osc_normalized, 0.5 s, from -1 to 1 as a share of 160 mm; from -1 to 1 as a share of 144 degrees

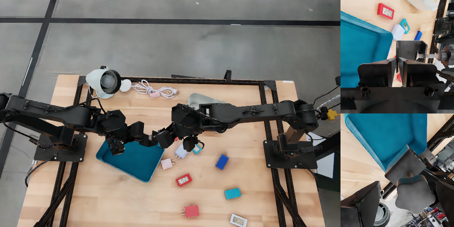R -8 50 233, 1 71 -70, -66 53 53, 59. L -13 134 185, -1 -70 -72, 1 -72 70, 4. Camera -302 10 1039, 42 2 -91, 3 -100 0

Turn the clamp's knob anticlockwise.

[-0.001, -0.002, 0.000, -0.010, 0.451, -0.433, -0.49, 0.000, 0.000, 0.000, 0.000, 0.000, 0.000, 1.00]
